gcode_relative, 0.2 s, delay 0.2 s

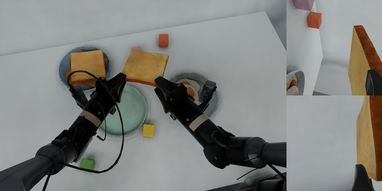R 328 -51 171, 89 42 -16, -19 2 -98, 35. L 376 49 159, 74 -66 -16, 21 0 98, 8. Camera 105 44 697, 36 -8 -93, -21 -98 0

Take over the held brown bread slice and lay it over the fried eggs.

T1 G91 G1 X0.7 Y0.2 Z0.4 A0.0 B0.0 C0.0 S4.9
T2 G91 G1 X0.0 Y0.0 Z0.0 A0.0 B0.0 C0.0 S5.9
